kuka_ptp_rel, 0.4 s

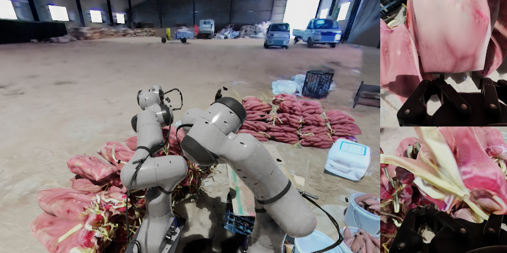R joints 119 37 -71 -143 150 132 67, 408 209 174, 44 74 -51, 73 -62 -27, 89. L joints 32 62 -18 -40 11 82 -23, 649 498 192, -27 -20 -94, -66 75 3, 61. Camera -520 -73 883, 86 25 -45, 28 -96 0

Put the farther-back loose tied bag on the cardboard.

R: PTP_REL {A1 0.90, A2 -5.74, A3 -7.02, A4 -2.84, A5 -8.99, A6 -4.19, A7 -2.43}
R: GRIP(88.5)
L: PTP_REL {A1 -0.28, A2 0.16, A3 0.41, A4 4.47, A5 -5.29, A6 -9.35, A7 -4.40}
L: GRIP(61.7)
